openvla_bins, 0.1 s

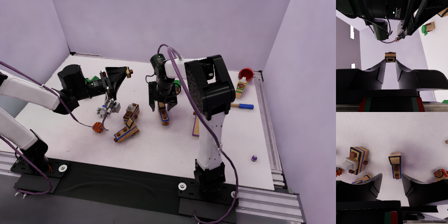R -32 -20 941, -17 39 91, 98 -2 20, 61. L -168 -149 836, 93 -26 25, -11 44 89, 30. Camera 727, 0 -70 -71

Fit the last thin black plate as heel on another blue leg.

129 130 130 130 128 124 168 128 128 128 128 128 128 53
